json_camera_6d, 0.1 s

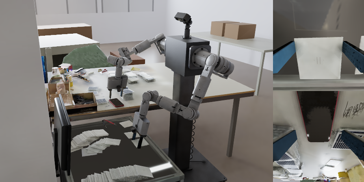R -169 39 2196, -14 79 59, -90 15 -41, 89. L 0 332 1727, -20 94 26, -36 -32 87, 89. Camera 921, 0 -94 -34
{"right": {"position": [-0.169, 0.039, 2.196], "rotation": [0.414, 0.589, -0.694, -0.899, 0.146, -0.413], "gripper": 0.089}, "left": {"position": [0.000, 0.332, 1.727], "rotation": [-0.909, -0.080, -0.409, -0.365, -0.323, 0.873], "gripper": 0.089}}

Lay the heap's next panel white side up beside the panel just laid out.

{"right": {"position": [-0.169, 0.039, 2.196], "rotation": [0.413, 0.588, -0.696, -0.900, 0.145, -0.411], "gripper": 0.089}, "left": {"position": [0.000, 0.332, 1.727], "rotation": [-0.909, -0.079, -0.410, -0.365, -0.323, 0.873], "gripper": 0.087}}
